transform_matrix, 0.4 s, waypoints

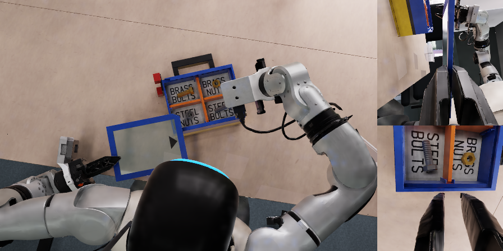R 309 -34 100, 2 39 -92, 81 53 25, 17. L 87 178 86, 65 -76 7, -12 -2 99, 4. Camera 56 7 920, 17 6 -98, 30 -95 0
right matrix: -0.586 0.810 0.025 0.309 0.751 0.531 0.392 -0.034 0.304 0.248 -0.920 0.100; gripper: 0.017
left matrix: 0.753 -0.122 0.647 0.087 0.650 -0.019 -0.760 0.178 0.105 0.992 0.066 0.086; gripper: 0.004

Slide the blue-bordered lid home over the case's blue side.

right matrix: -0.579 0.814 0.037 0.320 0.708 0.481 0.518 -0.038 0.404 0.326 -0.855 0.106; gripper: 0.016
left matrix: 0.748 -0.065 0.661 0.117 0.661 -0.013 -0.750 0.218 0.057 0.998 0.034 0.089; gripper: 0.000
